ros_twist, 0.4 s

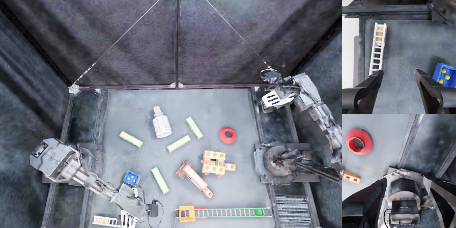R 192 -396 234, 0 0 -100, 35 -94 0, 54. L -198 242 105, 3 46 -89, 100 -3 1, 56. Camera -188 18 1056, 40 2 -92, 0 -100 -2

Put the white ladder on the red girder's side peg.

right_twist: {linear: {x: 0.000, y: 0.000, z: 0.000}, angular: {x: 0.00, y: 0.00, z: 0.00}}
right_gripper: {position: 0.056}
left_twist: {linear: {x: -0.075, y: 0.066, z: -0.026}, angular: {x: 0.05, y: 0.02, z: -0.12}}
left_gripper: {position: 0.056}
